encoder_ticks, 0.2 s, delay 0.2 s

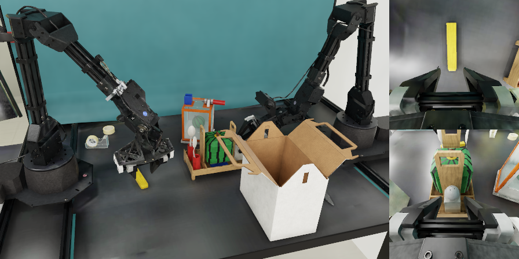R joints -5 11 61 -6 -45 2, 19 -74 66, 0 89 -45, 100 0 0, 43. L joints -23 3 45 21 57 -140, -33 228 55, 36 8 -93, 24 -97 1, 45. Camera -811 277 627, 84 -21 -49, -24 -97 0
1987,2171,2742,1983,1533,2068,43,1786,2078,2561,2289,2697,451,45

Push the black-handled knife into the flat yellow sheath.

1993,2017,2844,1984,1609,2022,45,1786,2078,2561,2289,2697,451,46
